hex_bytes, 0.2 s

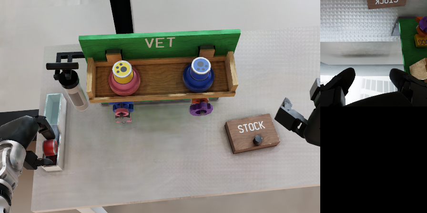R 259 544 272, -7 61 79, -100 0 -8, 55, tips -14 50 130, -16 114 128, -47 42 59. L -252 727 246, 39 92 -8, -7 11 99, 48, tips 10 55 126, 10 111 133, 45 42 55. Camera 776, 0 90 44, 100 0 0

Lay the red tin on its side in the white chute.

8008008008008008005DC8008008008008008008008008007FD8008048008008006F1800800800800800800800800800
